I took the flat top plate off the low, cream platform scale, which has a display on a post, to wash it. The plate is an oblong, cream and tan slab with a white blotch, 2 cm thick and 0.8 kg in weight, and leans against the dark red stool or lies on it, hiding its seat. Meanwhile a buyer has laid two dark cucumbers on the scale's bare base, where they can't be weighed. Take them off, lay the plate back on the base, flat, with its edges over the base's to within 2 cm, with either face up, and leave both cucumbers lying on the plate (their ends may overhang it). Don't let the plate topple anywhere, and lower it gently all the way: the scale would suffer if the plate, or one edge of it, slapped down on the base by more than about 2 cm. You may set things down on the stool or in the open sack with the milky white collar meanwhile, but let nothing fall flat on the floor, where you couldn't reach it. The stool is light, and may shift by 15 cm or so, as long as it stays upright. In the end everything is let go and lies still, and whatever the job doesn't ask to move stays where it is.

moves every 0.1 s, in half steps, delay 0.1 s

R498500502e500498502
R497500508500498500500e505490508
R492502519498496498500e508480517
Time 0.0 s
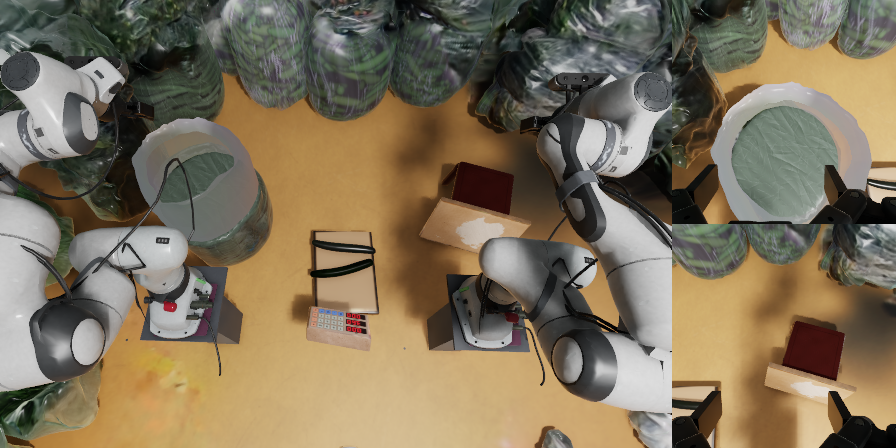C565 R636693412502587549600499498088e615650262 L370694419502587549600498499088e384649267

R487502533498492496500e515464531
R479502550497488494500e521448548
R473500567495482494500e525434566
R466504582495478492500e529422585
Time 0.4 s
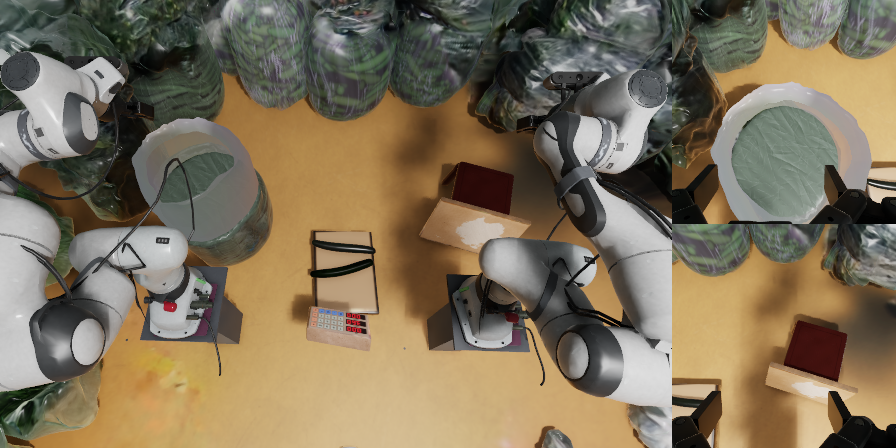C565 R634694415501588548600498501088e617647265 L370694419502587549600498499088e384649267

R460508597493476491500e529412606
R449518610493474491500e529408624
R438528621491470489500e525406644
R427540630491468489500e519408661
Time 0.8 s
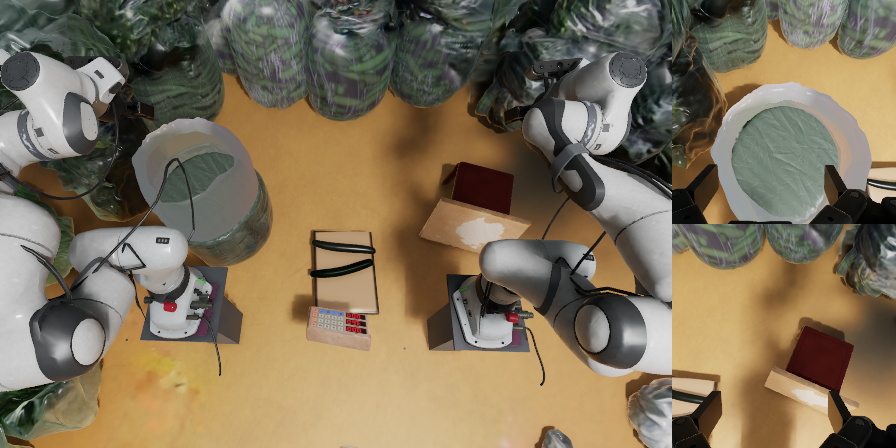C565 R627697426499589545599495512088e621637276 L370694419502587549600498499088e384649267

R414552638489464487500e512416678
R400568643489462487500e504426693
R384584645489460487500e493438706
R370602644491458489500e480456717
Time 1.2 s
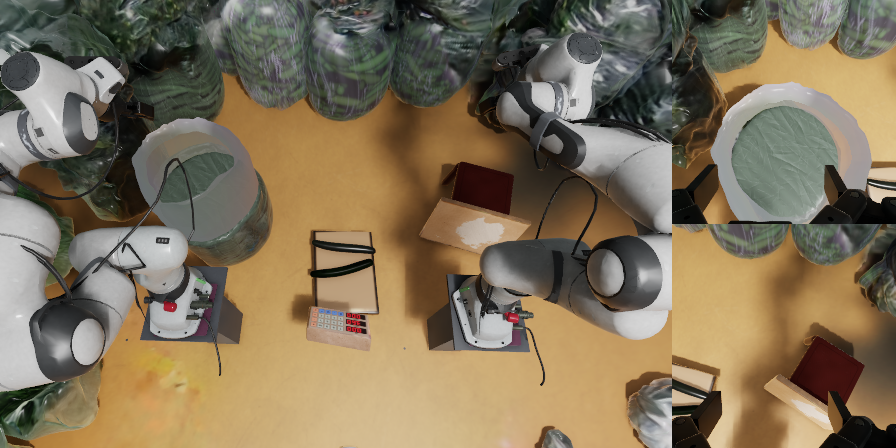C565 R614705442497591540595491529088e623627298 L370694419502587549600498499088e384649267

R356622640491456489500e467474723
R342642629491454489500e453494726
R331660616491452491500e439516726
R319678601491452491500e426538721
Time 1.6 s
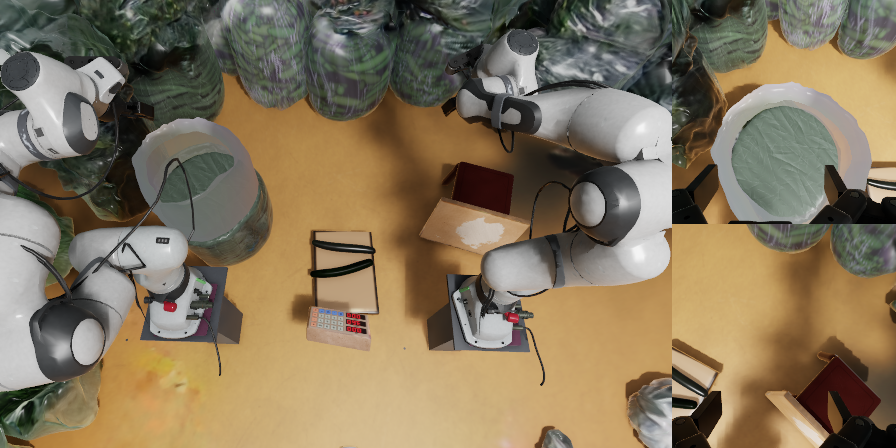C565 R593723458494594534586487549088e619622326 L370694419502587549600498499088e384649267

R312694584491452493500e413560712
R366640562493466495500e434552654
R364650548496466496500e424568643
R363664534496464496500e417584633
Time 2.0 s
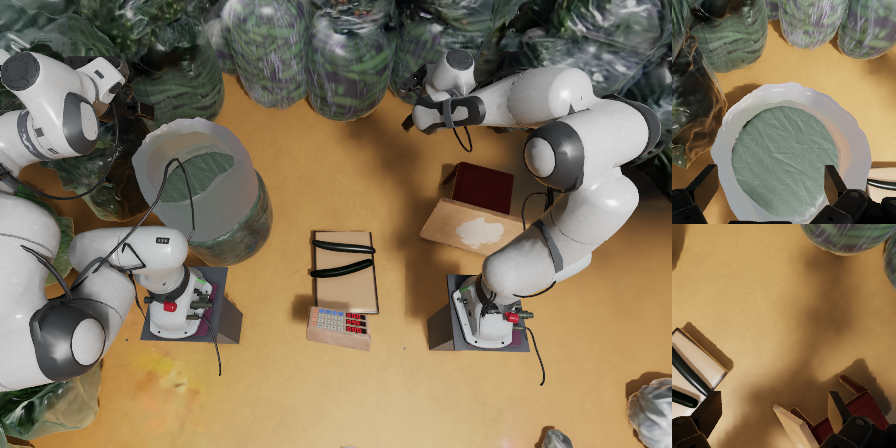C565 R568750465491596527573488567088e609629353 L370694419502587549600498499088e384649267

R345696514496458496500e403606633
R330728489494456497500e389630632
R373674493496468498500e414604597
R377680479496468498500e412616585
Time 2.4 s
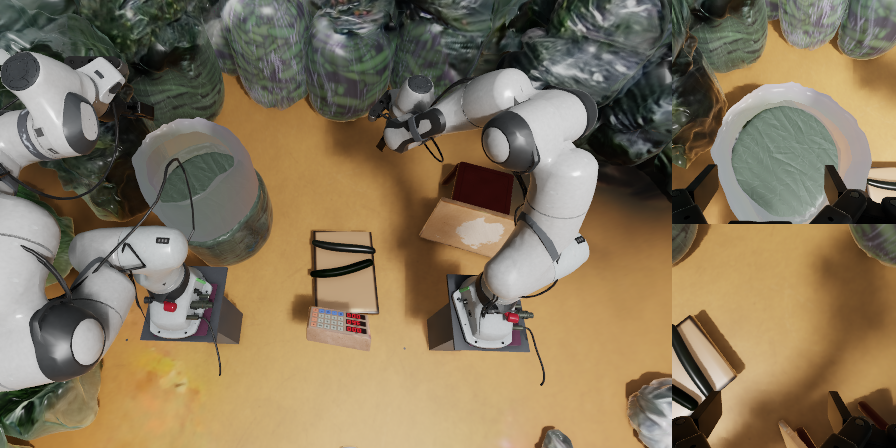C565 R547778463489597520558490581088e597641370 L370694419502587549600498499088e384649267

R384684464498468500500e413626571
R377704440496464500500e406642564
R378724414496462500500e401660554
R389730399494464501500e404670540
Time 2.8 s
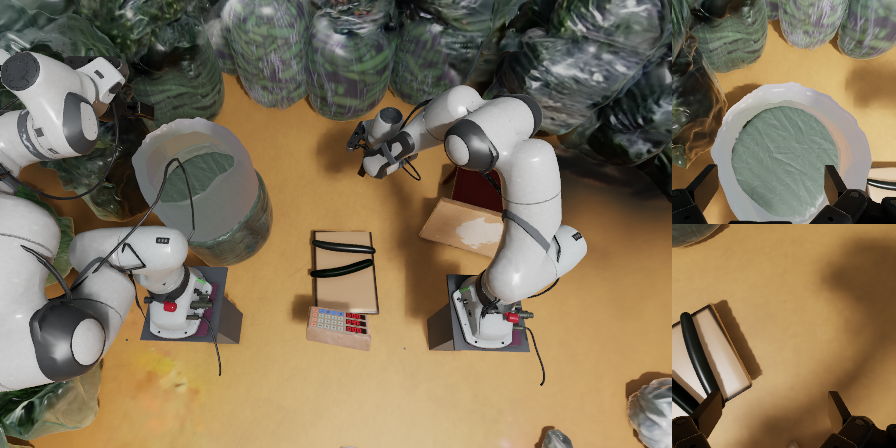C565 R530806453488598514544493590088e584658381 L370694419502587549600498499088e384649267

R404724391496466500500e412672527
R422710391496468502500e423666512
R439690396498470502500e436656501
R453672400498474502500e447644493
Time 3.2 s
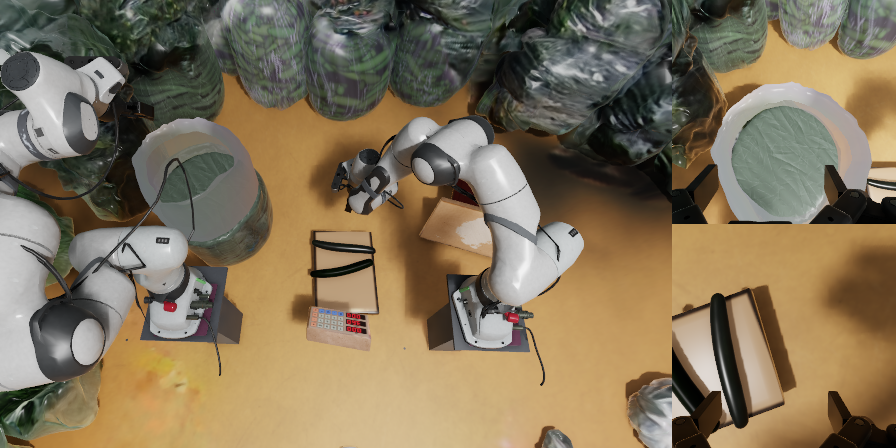C565 R518840432488599506527497596088e571681384 L370694419502587549600498499088e384649267

R466652407498476502500e458630486
R475630416500480504500e466616483
R481608430500482504500e474598483
R486586443500486504500e482580482
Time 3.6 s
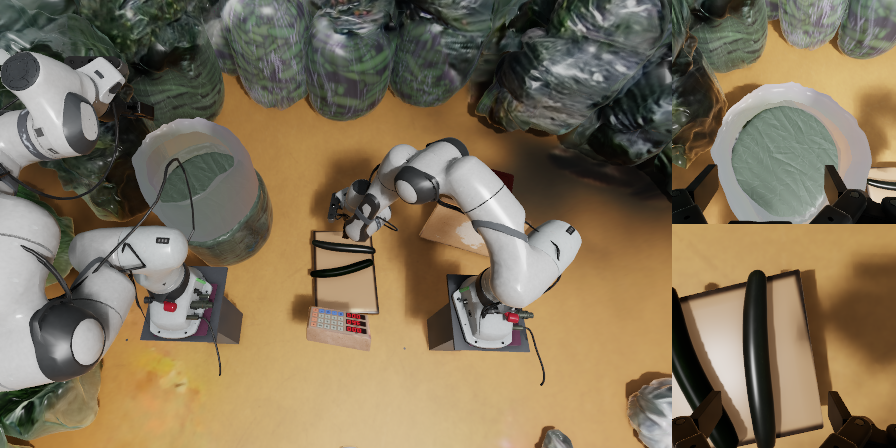C565 R515863414488599502516500599088e564699383 L370694419502587549600498499088e384649267

R486564461502490504500e486562485
R486540479502494504500e493542489
R486518497504496504500e495524494
R487504507
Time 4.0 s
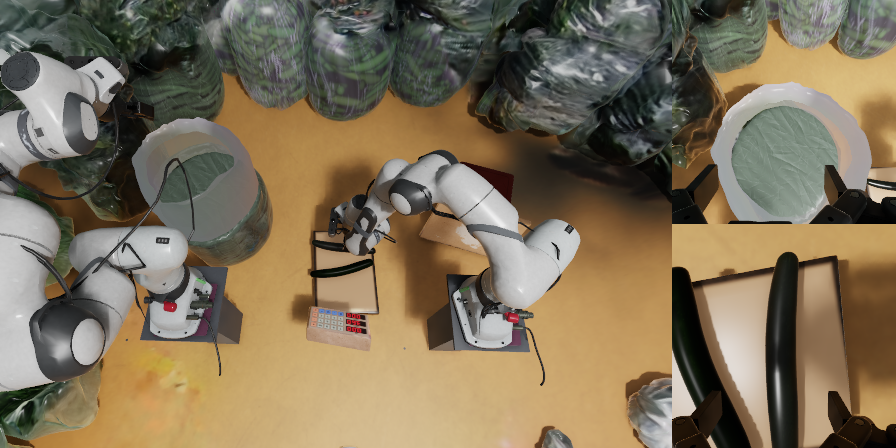C565 R515874406488599500511501599088e562709381 L370694419502587549600498499088e384649267

R487496511
R489496511
R491496511
R495498509
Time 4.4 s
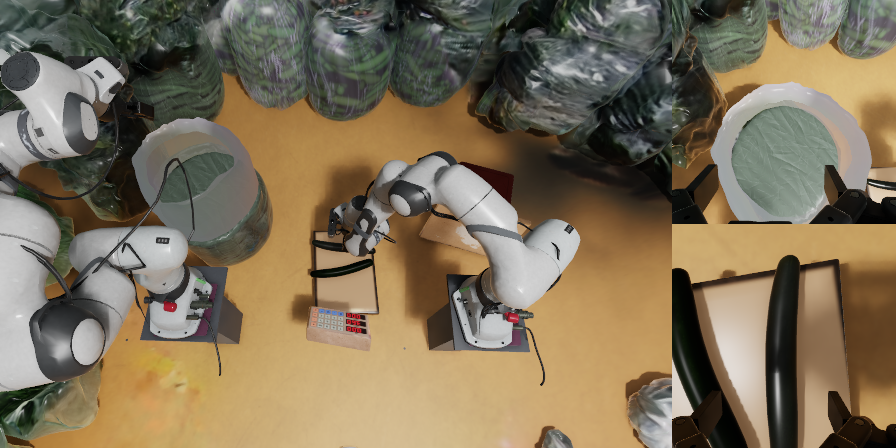C565 R514874406487599501510501600088e561710380 L370694419502587549600498499088e384649267

R499498506
R500500504
hold
hold
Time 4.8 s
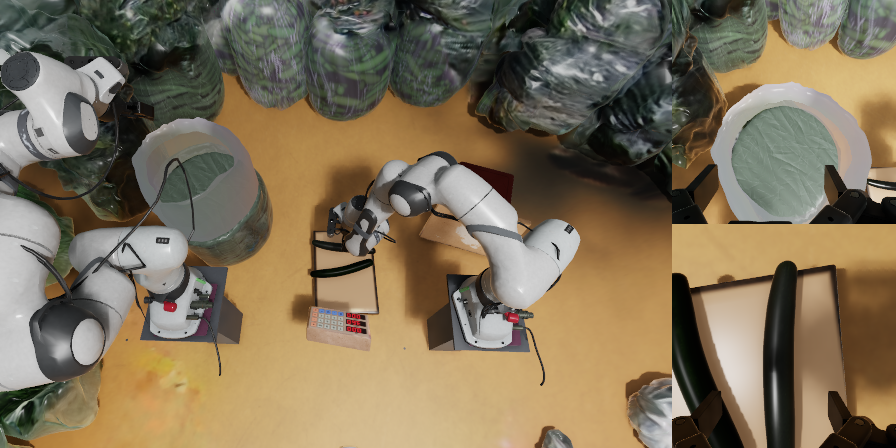C565 R513873407486599501510500600088e561710380 L370694419502587549600498499088e384649267

hold
R498524498499500490480
R494546497498500482480
R491574495498500478482
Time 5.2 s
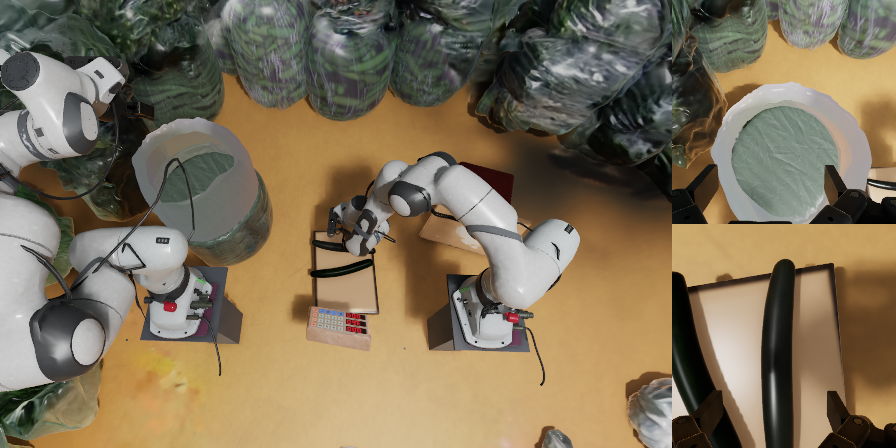C565 R514874407487599502510500599082e561711380 L370694419502587549600498499088e384649267

R487588493498500478492
R485588495496502482500
R490582497497502486500
R492560503497502490500
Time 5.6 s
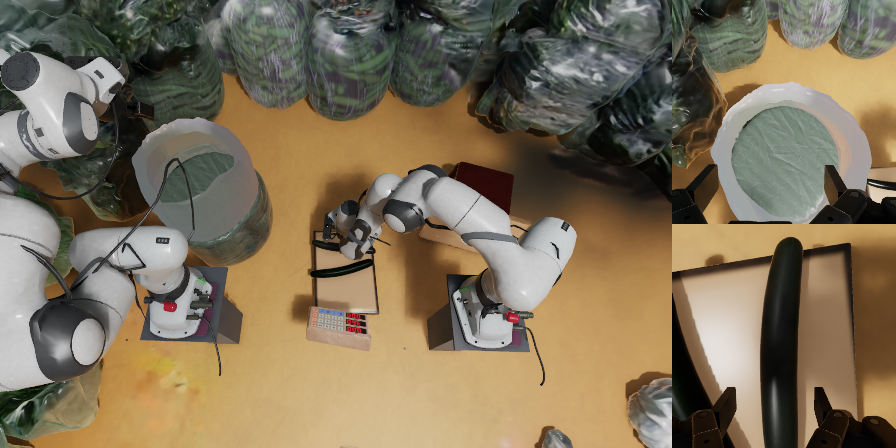C565 R513885406497600501509499600068e558720374 L370694419502587549600498499088e384649267

R494550505497504494500
R494540503497504494500
R496534500498504496500
R496530498
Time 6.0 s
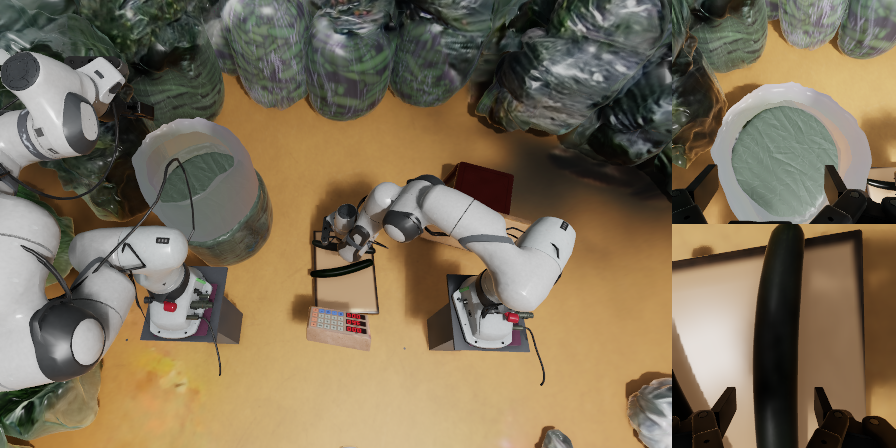C565 R512892407498600501510499600068e559729372 L370694419502587549600498499088e384649267

R498528496
R498526496496502496500
R500524496495502494500
R500524496495502494500
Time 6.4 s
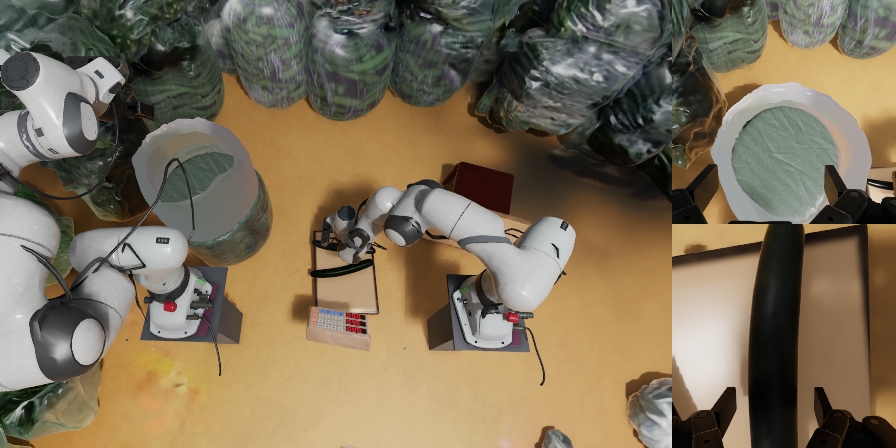C565 R512896407498600502510499599068e560733371 L370694419502587549600498499088e384649267

R500516496496502496500
R499512494
R499506494
R499504494
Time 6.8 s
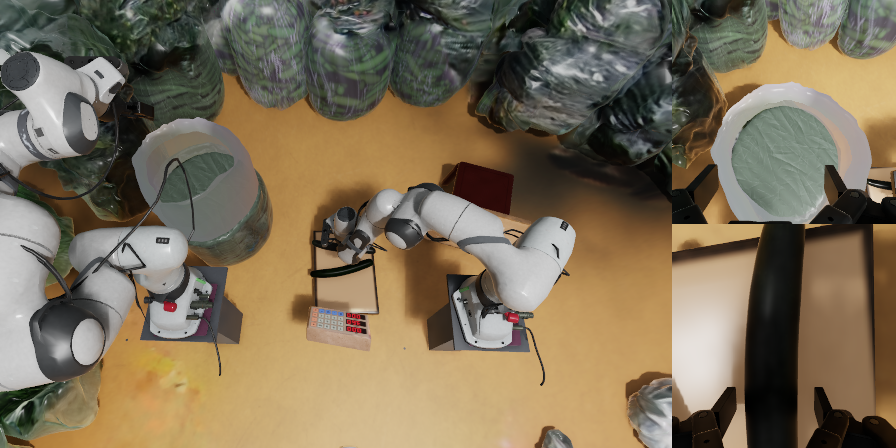C565 R512898407498600502510499599068e561736370 L370694419502587549600498499088e384649267

R499502494496502496500
R501500494496502496500
R501500494
R502500496
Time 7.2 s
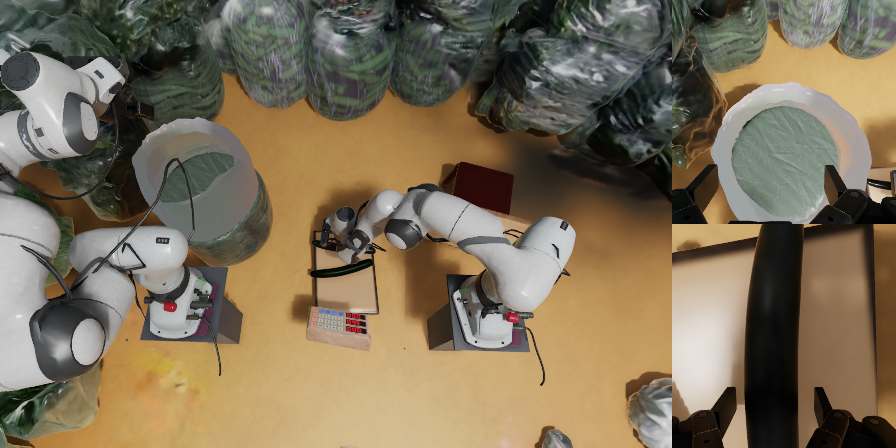C565 R512898407499600501511499599068e561736369 L370694419502587549600498499088e384649267

hold
hold
hold
hold
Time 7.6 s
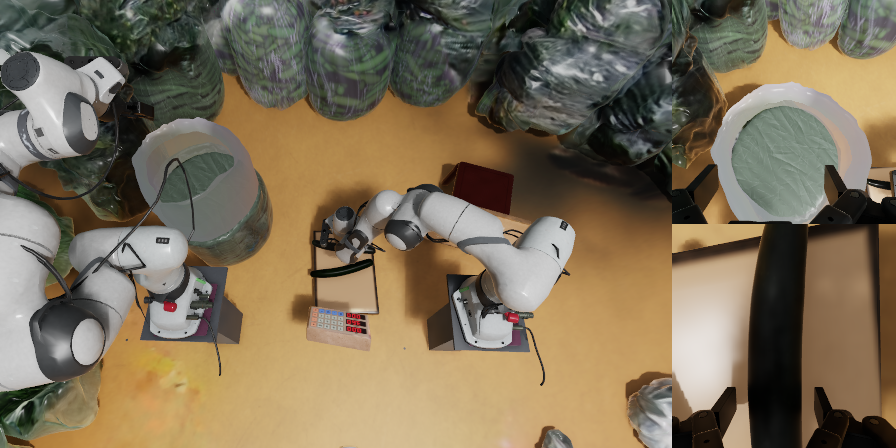C565 R512898407500600500511500599068e561736369 L370694419502587549600498499088e384649267

hold
hold
hold
R498500498500500500460
R498500498500500500460
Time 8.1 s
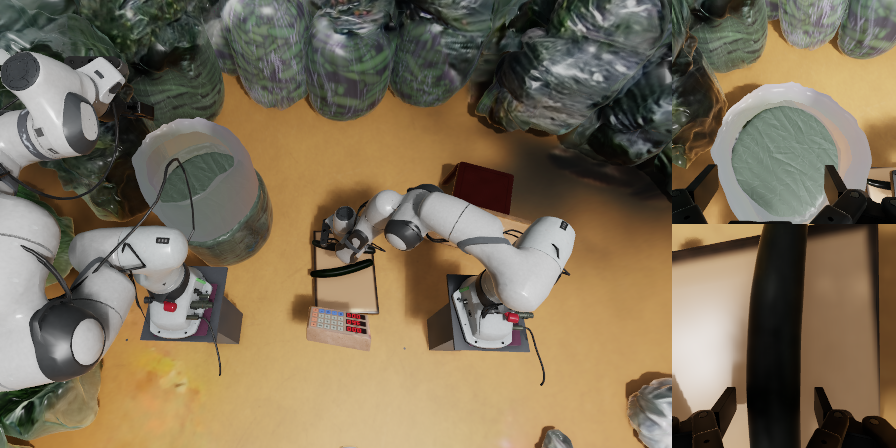C565 R512898407500600500511500599067e561736369 L370694419502587549600498499088e384649267

R498500498500500500460
R498500498500500500460
R498500500500500500460
R498500500500500500462
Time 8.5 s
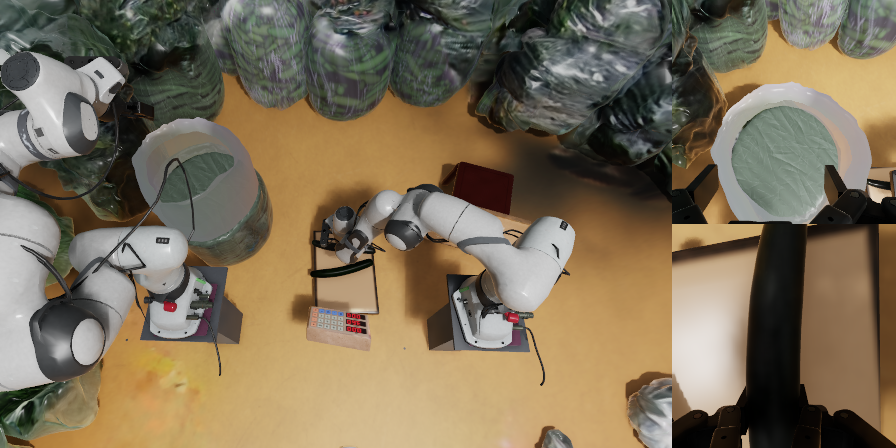C565 R512898407500600500511500599039e561736369 L370694419502587549600498499088e384649267

R498500500500500500462
R498500500500500500462
R498476500
R500452500
R506410501
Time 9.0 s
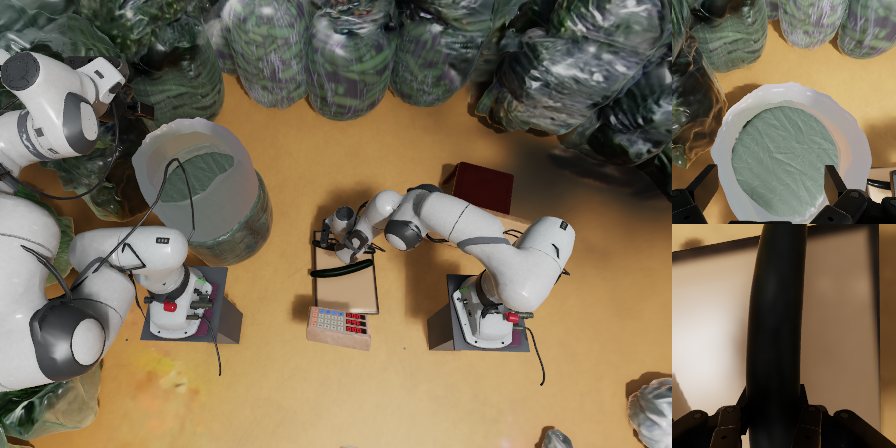C565 R512898407500600500511500599039e560735369 L370694419502587549600498499088e384649267

R515370505
R538344514
R567330521
R568364513
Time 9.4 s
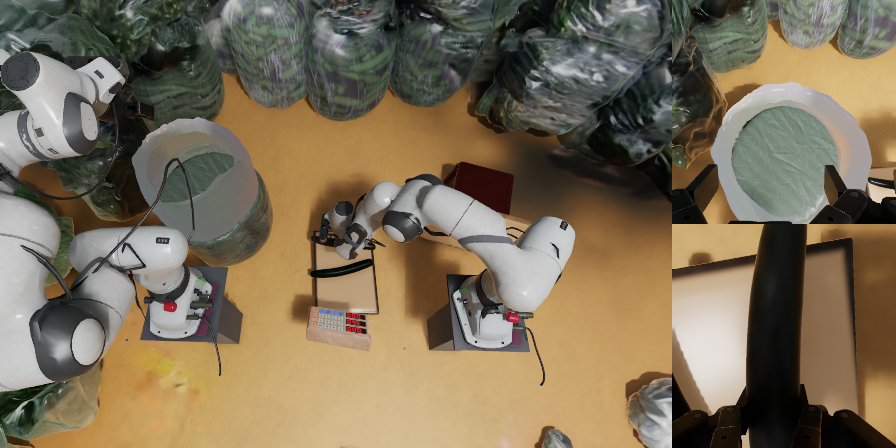C565 R512887409500600501510499599039e558725372 L370694419502587549600498499088e384649267

R586368513
R594370512
R602362516
R605350521
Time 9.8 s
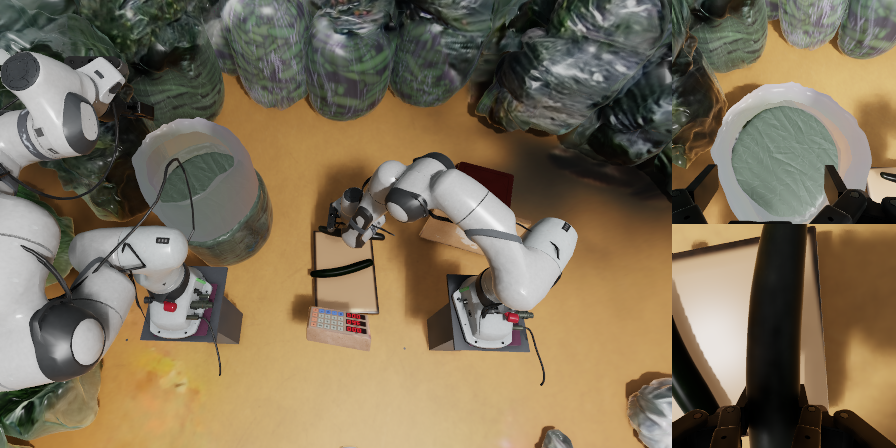C565 R521872414501600500512500599039e559707378 L370694419502587549600498499088e384649267

R579376510
R577372510
R577370510
R573376508
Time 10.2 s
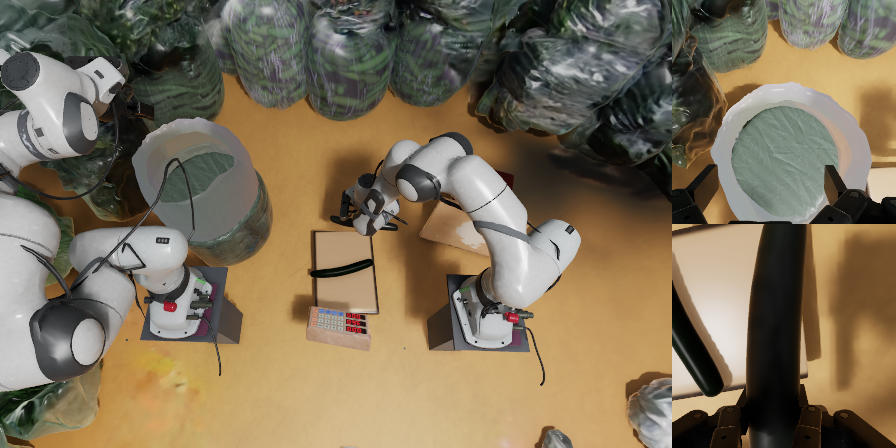C565 R533858420502600500512500599039e565692383 L370694419502587549600498499088e384649267

R571380509
R550406501
R529430493
R512452485
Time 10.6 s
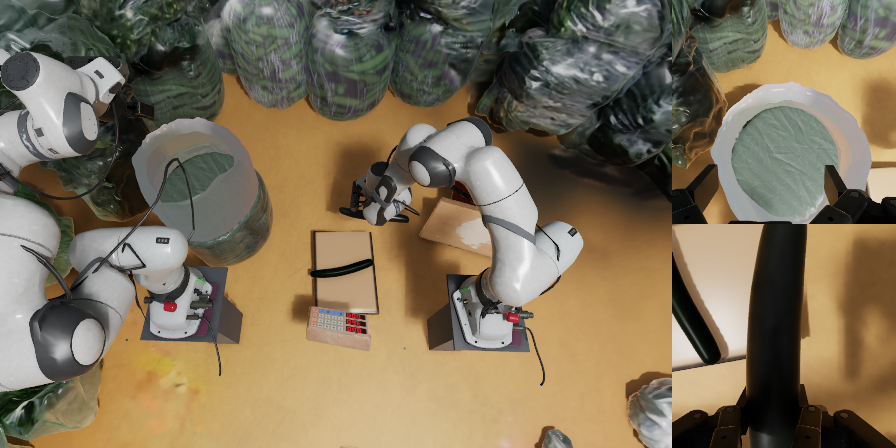C565 R543847423502600499513500599039e571681385 L370694419502587549600498499088e384649267

R500466482500496504490
R498472484502496504490
R497472488502496504490
R497474490
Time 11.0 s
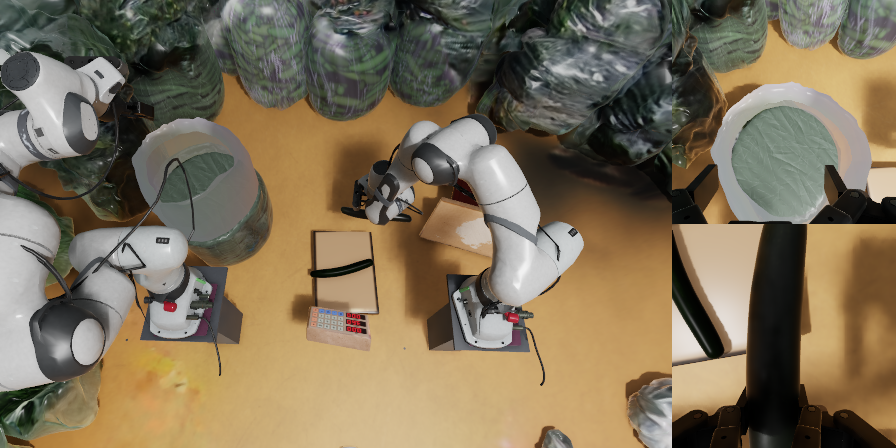C565 R544845422502600499511501599039e572678385 L370694419502587549600498499088e384649267

R499478492
R500486496
R502496500
hold
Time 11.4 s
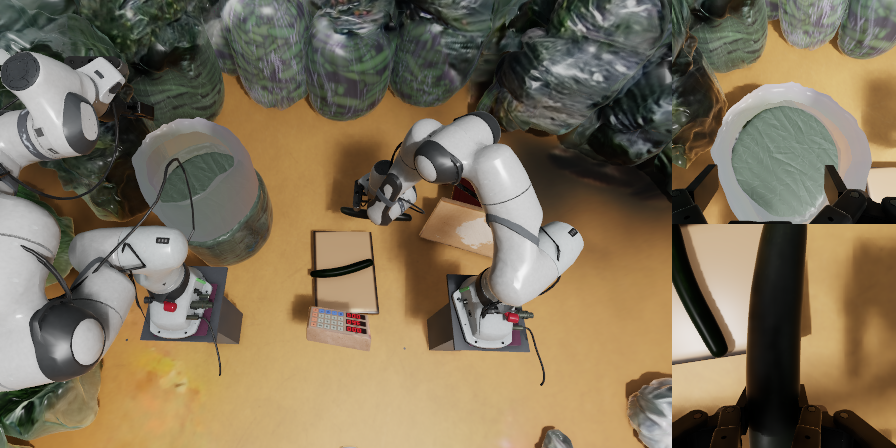C565 R543841421501600500510500600039e573675384 L370694419502587549600498499088e384649267

R500506502
R498508502
R496508502
R496508502
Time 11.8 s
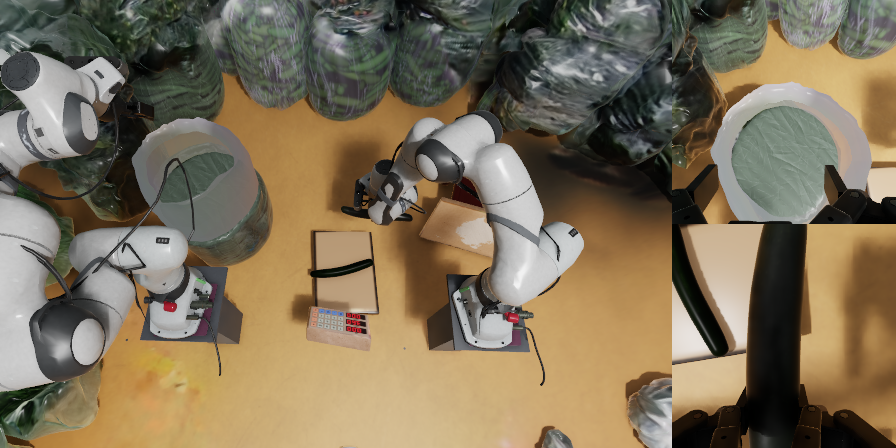C565 R544841421500600500511500599039e574674384 L370694419502587549600498499088e384649267

R496508502
R498508502
R498508504
R498506504
R506506516e505508510
R525508550500502500490e522514522
R563510600500504500490e549520543
R610510653500506500490e583530564
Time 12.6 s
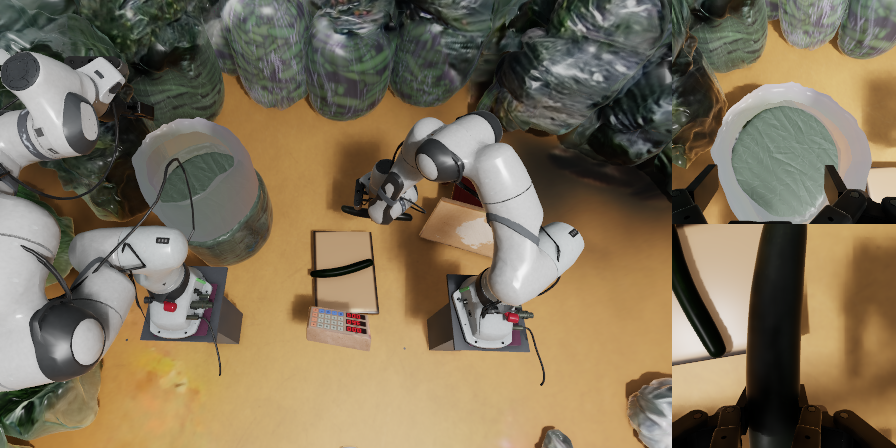C565 R545842424500600501512499599039e576675386 L370694419502587549600498499088e384649267

R669512698498508498490e617538580
R640510652496506496490e595532561
R678512661496506496490e613538561
R714510663496506498490e628546555
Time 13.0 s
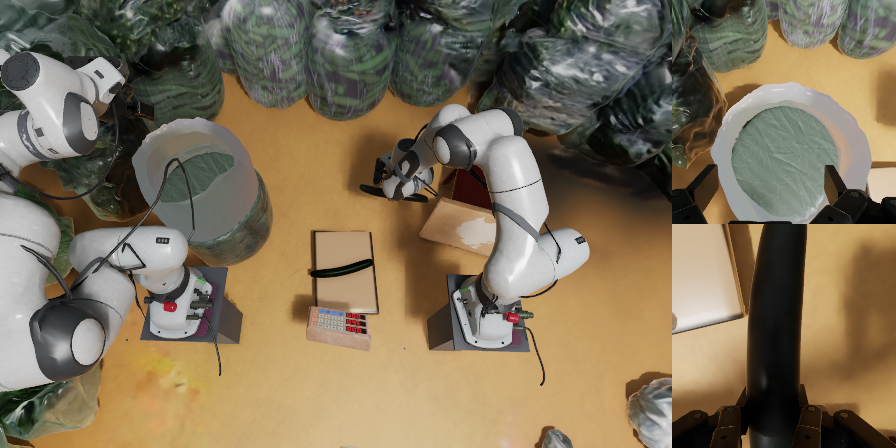C565 R566842449500600502518498598039e590679395 L370694419502587549600498499088e384649267

R773508673494506499490e656554552
R714508627494504499490e623544538
R751506615494506501490e638550528
R771504593494506503490e642552515
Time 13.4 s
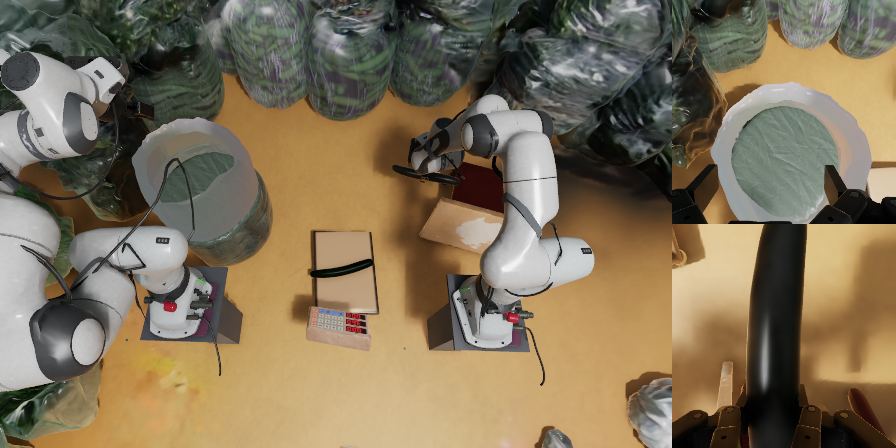C565 R604842472502600502523497597039e611684402 L370694419502587549600498499088e384649267

R691504561494504503490e599544508
R722500549494504505490e613546500
R732498530494504505490e614546490
R737496518494504505490e615546484
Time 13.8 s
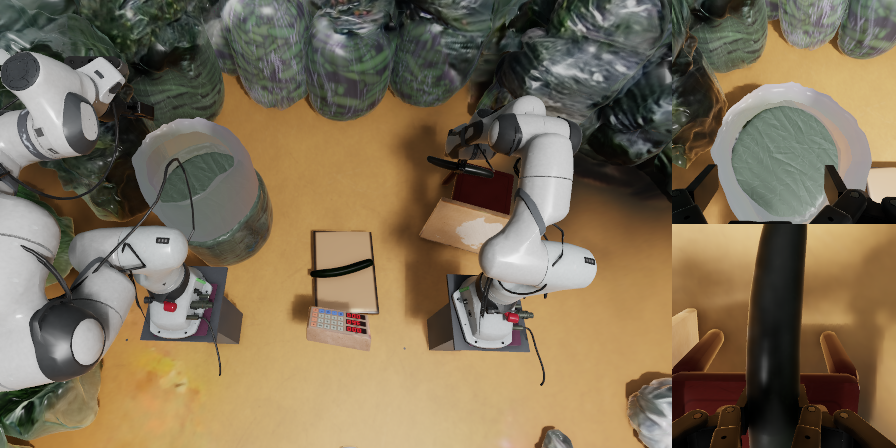C565 R643841482502600502527498596039e631689403 L370694419502587549600498499088e384649267

R718496506496504504490e604544479
R653498498497502506490e573536484
R570502501497498506490e533526493
R503504508497496506490
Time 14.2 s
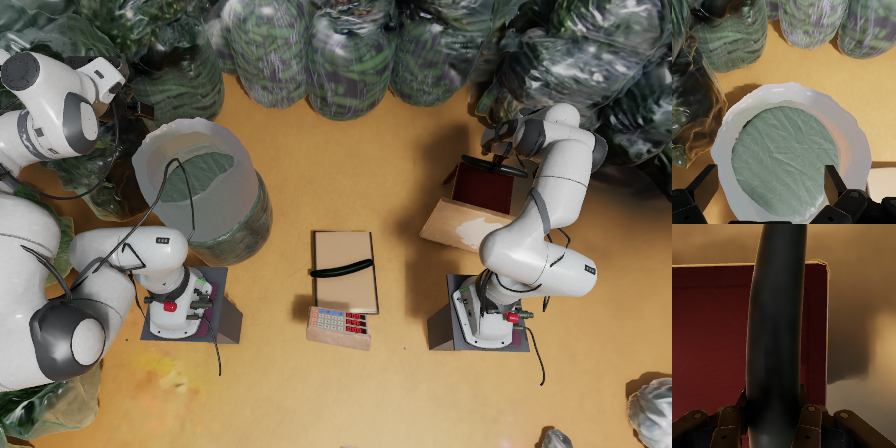C565 R678840481503600502532498595039e647694400 L370694419502587549600498499088e384649267

R465504514495494507490
R459502512495496507490
R471500507494496505490
R480498504496498504490
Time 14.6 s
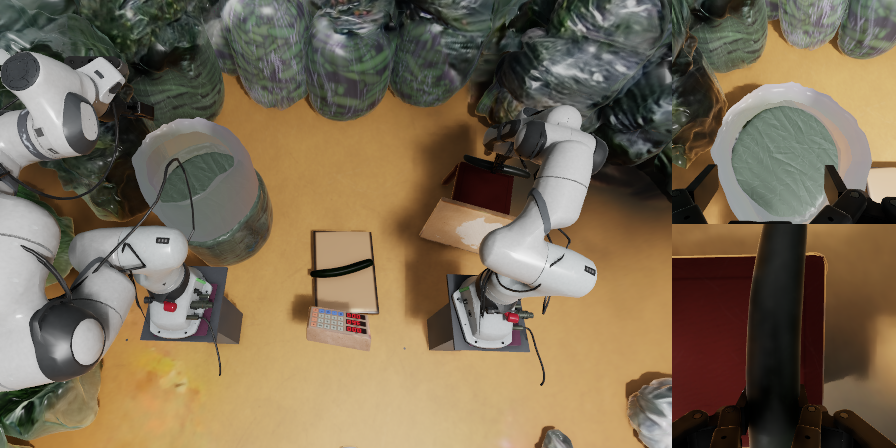C565 R678841482502600501531498595039e648695400 L370694419502587549600498499088e384649267

R490498501
hold
hold
R504502498
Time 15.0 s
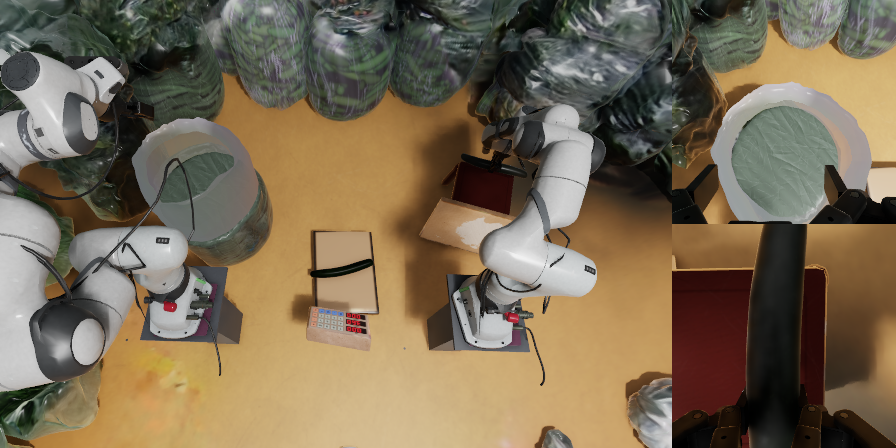C565 R676840483499600500530500595039e647695400 L370694419502587549600498499088e384649267

R504502498
hold
hold
hold
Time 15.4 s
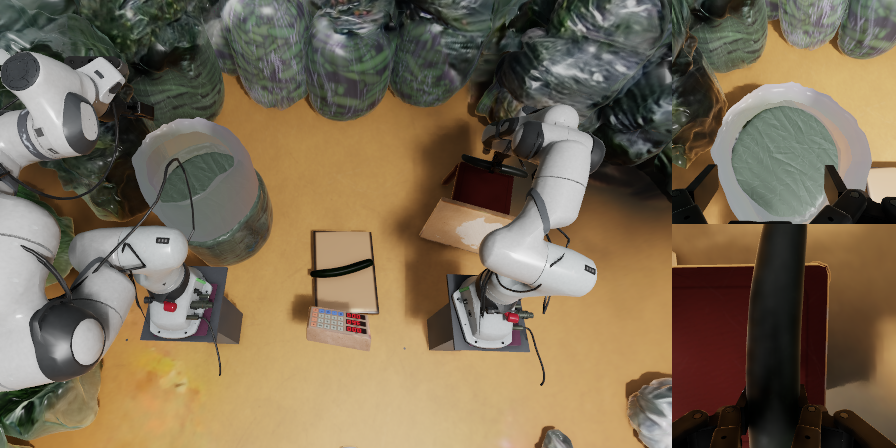C565 R676841482500600500530500595039e647696400 L370694419502587549600498499088e384649267

hold
R500514496
R501530492
R501550492
R501560494
R502560500
R503552506
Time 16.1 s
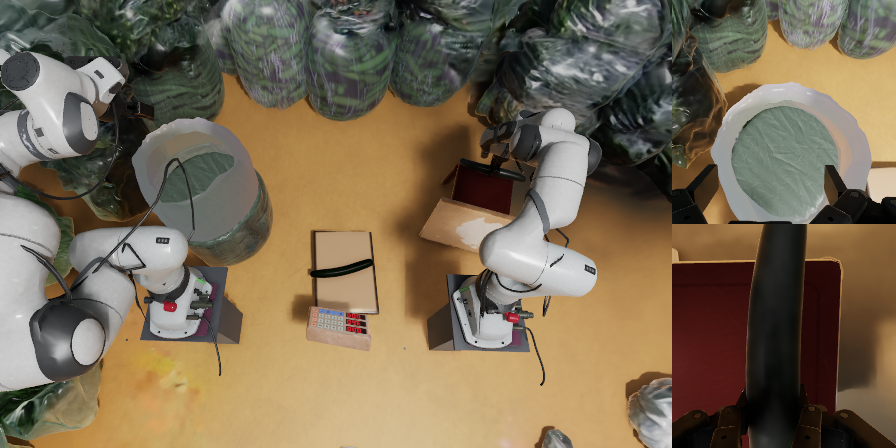C565 R676846480500600498530502595039e647699401 L370694419502587549600498499088e384649267

R505534512
R505526514
R505522514
R505522514
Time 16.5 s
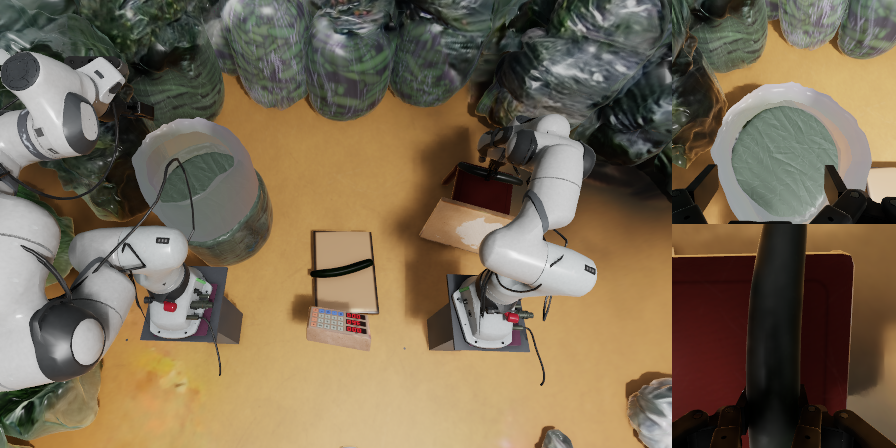C565 R675852479499600498530503595039e647705401 L370694419502587549600498499088e384649267

R505524512
R505524510
R505524510
R505520508
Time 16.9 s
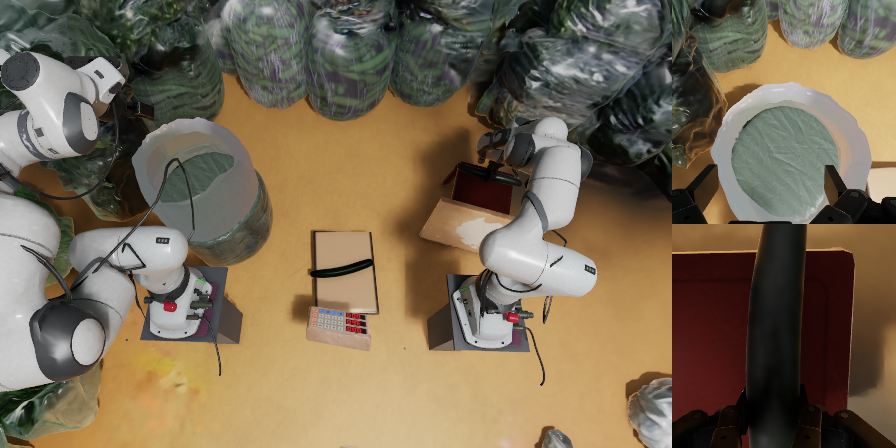C565 R676855480500600498530502595039e647708401 L370694419502587549600498499088e384649267

R505514508
R505508508
R505504510
R505502508
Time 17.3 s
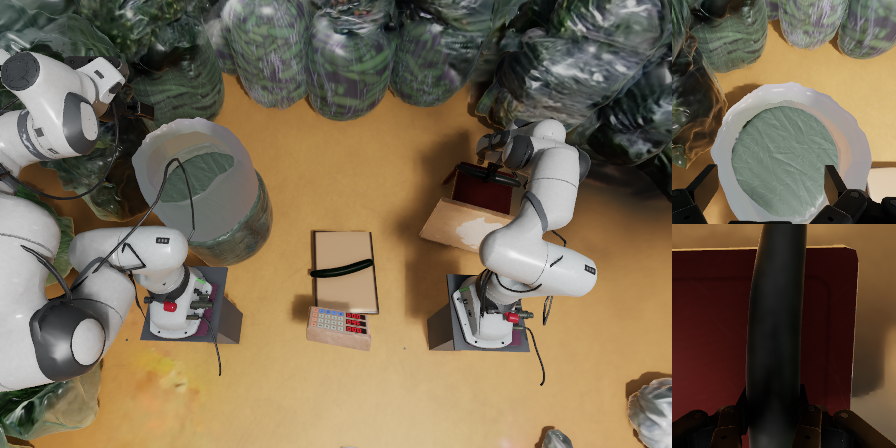C565 R676857480500600498530502595039e647710401 L370694419502587549600498499088e384649267

R503502508
R502504504
hold
hold
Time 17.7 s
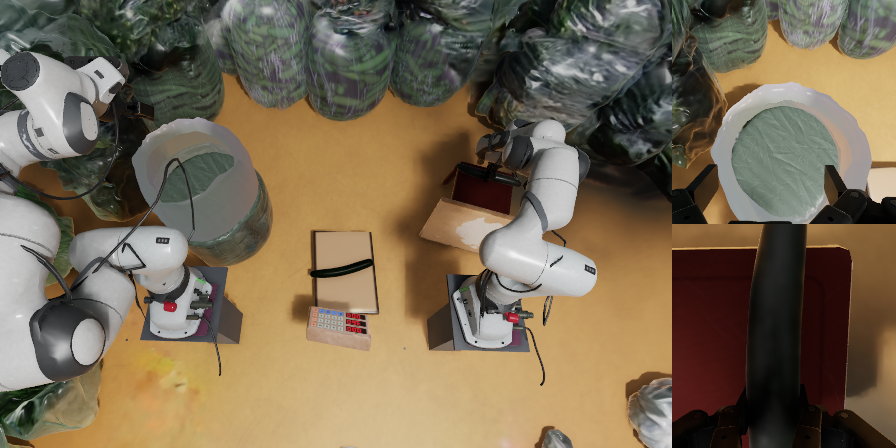C565 R676857481500600500530500595039e647710401 L370694419502587549600498499088e384649267

hold
hold
hold
R500496500500500502528
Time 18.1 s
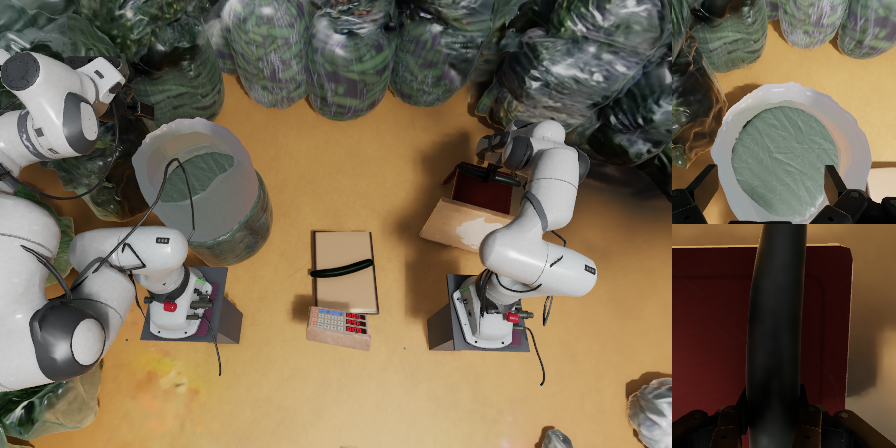C565 R676857481500600500530500595039e647711400 L370694419502587549600498499088e384649267

R498496500500500502528
R498496498500500502528
R496498498498500502521
R493480495498500502512
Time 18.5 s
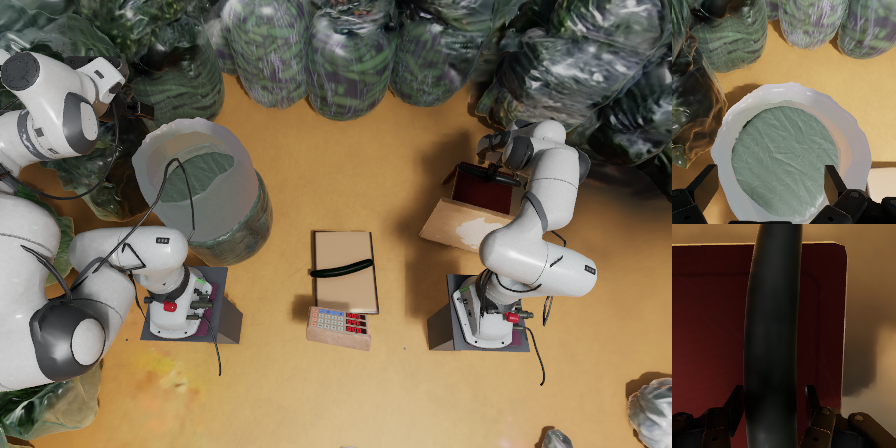C565 R677857482501600501530499595059e647710400 L370694419502587549600498499088e384649267

R491460493
R478426484
R465396473
R434388448
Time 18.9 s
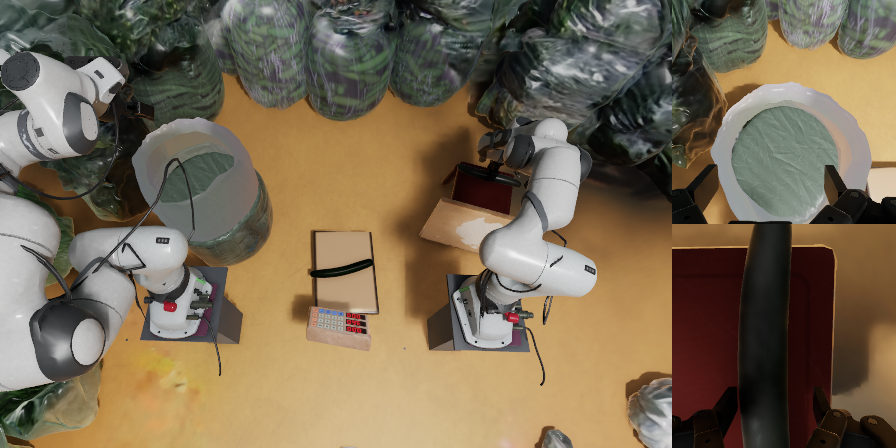C565 R678852483501600502530498595067e647707401 L370694419502587549600498499088e384649267

R408390427
R409414421494500501500
R424440423494500501500
R447460433494502501500
